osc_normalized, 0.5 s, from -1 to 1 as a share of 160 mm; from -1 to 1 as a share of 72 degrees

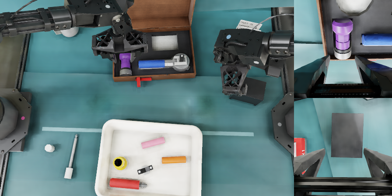R 118 -268 84, -10 -48 -87, -97 24 -2, 68. L 187 83 81, -6 -1 -100, 6 -100 1, 42. Camera -159 -11 792, 30 3 -95, 2 -100 -2

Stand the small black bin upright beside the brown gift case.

[0.010, -0.004, 0.003, 0.002, -0.002, 0.011, -1.00, 0.000, 0.000, 0.000, 0.000, 0.000, 0.000, -0.22]
